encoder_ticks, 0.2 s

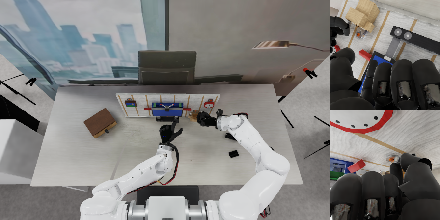R joints -36 -39 5 -63 -137 19 -47, 553 -225 115, 83 7 -56, 12 -99 6, 6, tips -10 -140 187, -3 -150 184, -19 -118 105, -9 -115 98, 5 -116 88. L joints -106 74 156 -82 25 31 46, 468 -81 141, 46 -83 -30, 89 43 17, 32, tips -23 135 201, -15 170 194, -13 122 113, 1 121 103, 13 122 91. Camera 22 -5 1233, 45 1 -89, -2 -100 -2
1637,1599,2108,1326,493,2267,1510,6,-10,-140,187,-3,-150,184,-19,-118,105,-9,-115,98,5,-116,88,845,2895,3821,1117,2338,2401,2576,32,-23,135,201,-15,170,194,-13,122,113,1,121,103,13,122,91

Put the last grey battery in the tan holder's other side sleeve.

1633,1592,2106,1337,490,2271,1510,0,-11,-140,187,-4,-151,184,-19,-118,105,-9,-115,98,5,-116,88,845,2895,3821,1117,2338,2401,2576,33,-22,135,201,-15,169,193,-13,122,113,1,121,103,13,122,90
